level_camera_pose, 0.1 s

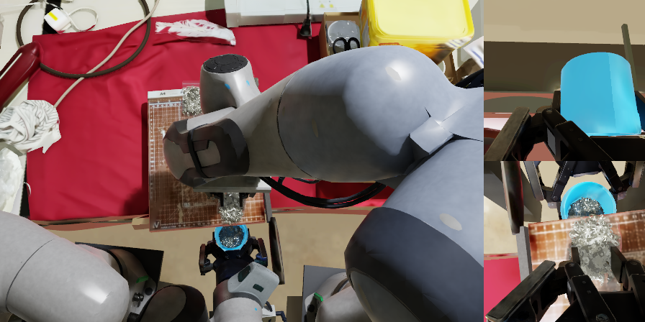R -22 846 193, 1 91 -42, -100 1 0, 36. L -24 918 132, -8 66 75, -99 0 -11, 72. Camera 907, 0 95 32, 100 0 0
R495711298501591458400501500036 L494730283492566575401500489072

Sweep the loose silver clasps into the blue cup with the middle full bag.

R496712293500591459400500500000 L494730283492566575401500489031
